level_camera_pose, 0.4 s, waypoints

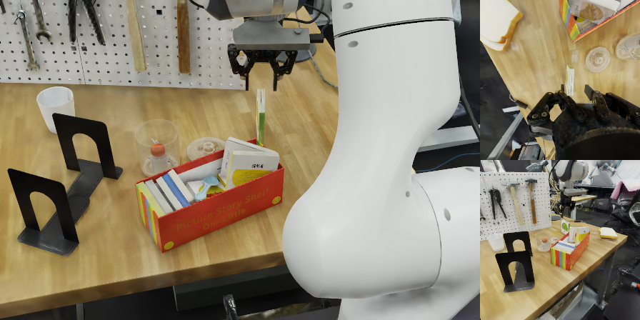R 45 729 1058, -1 100 1, -100 -1 -1, 55. Camera 869, 0 66 75, 100 0 0
R511682515499600501400499499055

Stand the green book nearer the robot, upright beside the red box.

R512697515500600500400500500055
